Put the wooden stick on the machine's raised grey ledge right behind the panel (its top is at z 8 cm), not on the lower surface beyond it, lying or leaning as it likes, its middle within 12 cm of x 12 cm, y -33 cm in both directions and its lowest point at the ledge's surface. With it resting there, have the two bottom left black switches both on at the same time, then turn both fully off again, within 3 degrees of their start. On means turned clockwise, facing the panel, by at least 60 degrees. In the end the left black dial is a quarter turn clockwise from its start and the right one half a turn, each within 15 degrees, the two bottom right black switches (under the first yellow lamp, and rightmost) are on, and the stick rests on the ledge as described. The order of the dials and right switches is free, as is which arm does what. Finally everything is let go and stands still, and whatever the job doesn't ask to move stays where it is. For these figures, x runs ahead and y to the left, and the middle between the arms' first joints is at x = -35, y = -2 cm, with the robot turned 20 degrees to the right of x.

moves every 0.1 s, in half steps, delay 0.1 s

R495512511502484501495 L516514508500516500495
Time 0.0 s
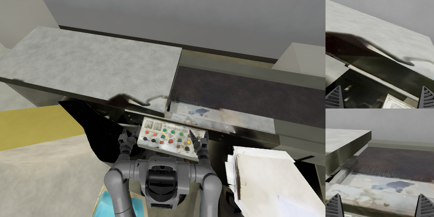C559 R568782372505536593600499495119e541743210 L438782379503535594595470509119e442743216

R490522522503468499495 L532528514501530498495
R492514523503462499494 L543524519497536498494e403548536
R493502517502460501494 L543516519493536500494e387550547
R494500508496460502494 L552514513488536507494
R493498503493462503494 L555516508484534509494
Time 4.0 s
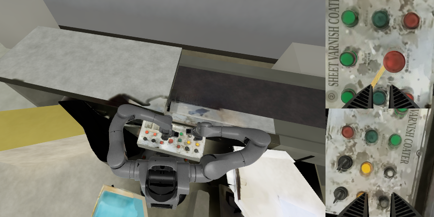C559 R566812367504598519506481598036e623699312 L505824372503598519479519404026e443695368

R505510513504484498500 L507496507503516502500
R502510511503486499500 L505498503502512501500e522458493
R504510505501490498500e498478503 L504498505502510501500e526450491
R503506507501492498500e496478507 L511490512503508499500
R503504507501492498500 L508494510503508499500
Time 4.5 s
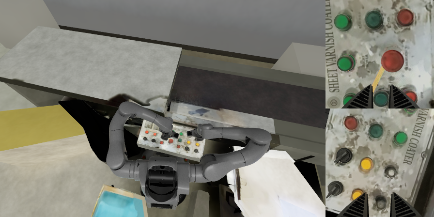C559 R568815368503598520496480598036e623693311 L506824373503598519469519407026e447687366

R501502506499450490500 L506500506503520502500e531456487
R499498504498408482500 L507504504503534507500e544444481
R497486512500390478500 L515494510504540505500
R499486512500388476500e505484479 L510496507503538507500
R502492501497390476500 L507496504503538507500
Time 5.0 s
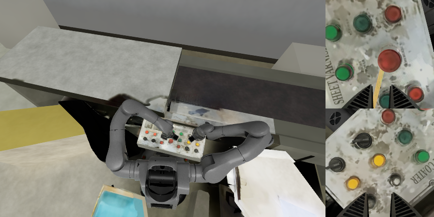C559 R567816369503598521437485576036e620678313 L506826373503598520448518417026e454679364

R503500495497386476500e516528477 L507496504503540507500
R507504493495382475500e491486513 L503494502502524504500
R507502490493386474500 L505494503502508501500
R504500493497434483500 L502496504
R507504490497482493500e498500506 L502496504
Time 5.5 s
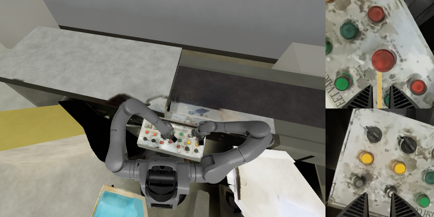C559 R567815370502598522400503492036e620678313 L507826374503598520431517429026e458674361

Re505512496 L501496506
L501498506
L501498503
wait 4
L502504501500498500490
L503508502500498500490
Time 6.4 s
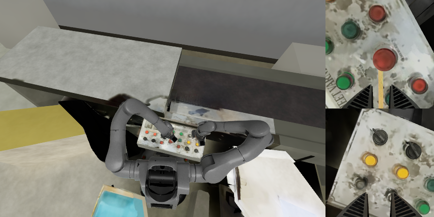C559 R567816369502598521401505488036e619678314 L507825374503598520431517430020e458674361

L502512501
L499516497
L499518497
L501518498
L502518497
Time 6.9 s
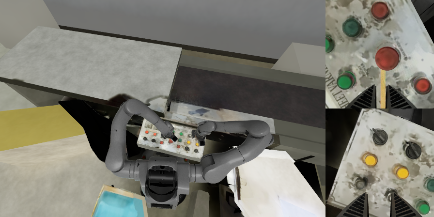C559 R567815369502598521401505488036e619678314 L507827376503598521431517429015e459675361

L503518495
L502520494
L501520496498498499500
L501518496
L501518496
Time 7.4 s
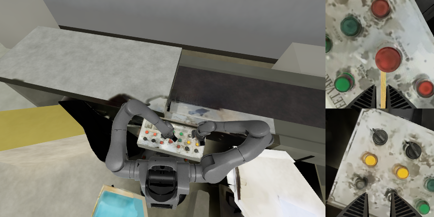C559 R567815369502598521401505488036e619678314 L507830376503598521432517429015e460677362

L502518497
L502514494
L502514494
L501518496
L502516494
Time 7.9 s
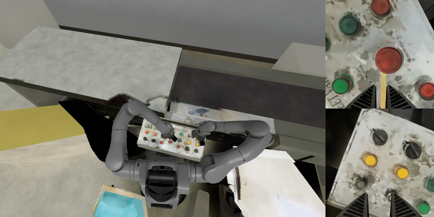C559 R567815369502598521401505488036e619678314 L507832377503598521432517429015e460679362

L502514494
L502512494
L502512494
L502512494
L502510494
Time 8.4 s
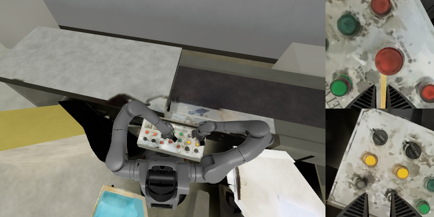C559 R567815369502598521401505488036e619678314 L507833377503598521432517429015e461680362

L500510493
L500510493
L502510494
L501510496
L499510494
L500510493
L502510494
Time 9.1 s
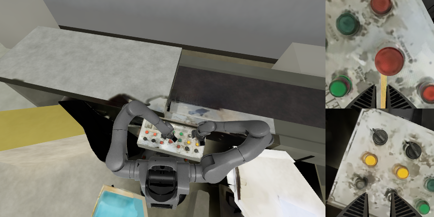C559 R567815369502598521401505488036e619678314 L507834377503598521432518429015e461681362

L502510494
L501508496
L500500500
hold
L500500500
hold
R507502500498486496500 L501500498500500500491
R515506503496470492500 L500500500500500500491
R525514502494464491500e502518508
